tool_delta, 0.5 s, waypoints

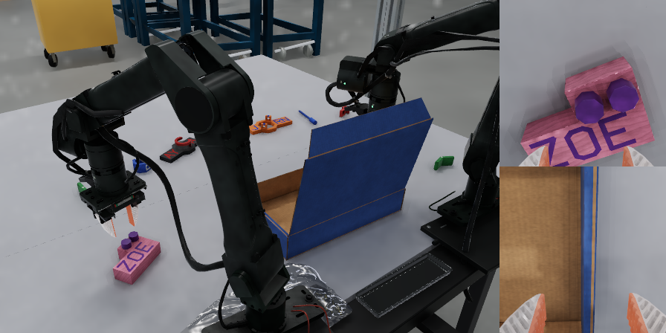R 289 514 931, 0 100 2, 85 -1 52, 45. L -246 539 688, 3 100 4, 70 -5 71, 39. Camera 625, 0 51 86, 100 0 0

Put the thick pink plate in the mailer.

R501499500500500500501 L481487507492504553515
